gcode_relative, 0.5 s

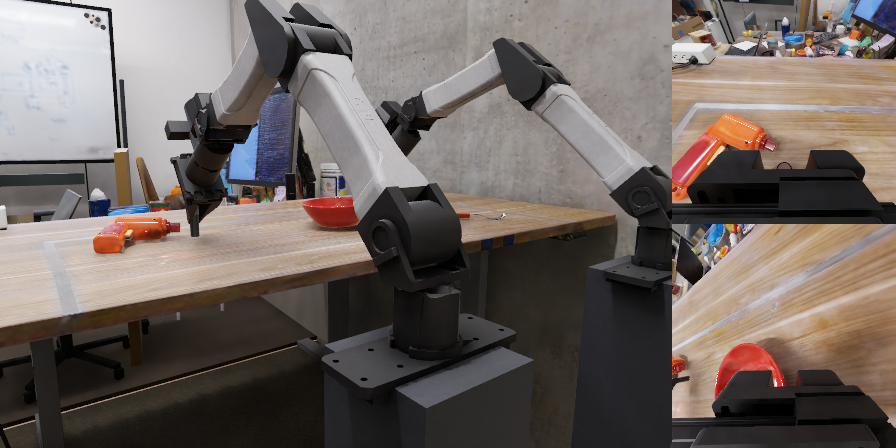R 565 -124 43, 57 27 -77, -18 -88 -44, 4. L 617 258 45, 80 2 -59, 3 -100 0, 15. Camera -309 571 202, 80 -57 -18, -58 -82 0

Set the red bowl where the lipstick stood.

T1 G91 G1 X-0.4 Y-0.4 Z-0.9 A0.1 B0.2 C0.1 S0.0
T2 G91 G1 X0.4 Y-0.3 Z-0.7 A0.0 B0.0 C0.0 S0.0
